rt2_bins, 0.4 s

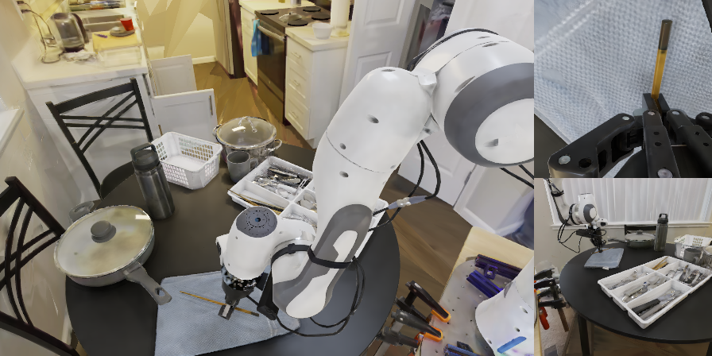R 524 329 56, 21 10 -97, -37 93 1, 5. Camera 198 559 785, 51 -58 -63, -76 -65 -1

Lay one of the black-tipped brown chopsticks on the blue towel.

0 128 128 115 128 129 128 255
